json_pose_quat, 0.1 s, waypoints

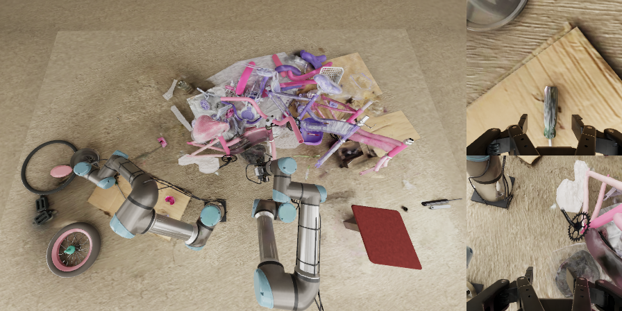R 249 -58 272, 9 26 -96, 97 17 14, 54. L 247 949 51, -8 14 -99, 49 -86 -16, 68. Camera 94 113 1248, 25 -3 -97, -3 -100 2
{"right": {"position": [0.249, -0.058, 0.272], "rotation": [0.047, -0.629, -0.764, -0.131], "gripper": 0.054}, "left": {"position": [0.247, 0.949, 0.051], "rotation": [0.077, -0.963, -0.258, 0.021], "gripper": 0.068}}

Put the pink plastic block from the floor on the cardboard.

{"right": {"position": [0.249, -0.059, 0.273], "rotation": [0.046, -0.630, -0.764, -0.130]}, "left": {"position": [0.247, 0.949, 0.077]}}
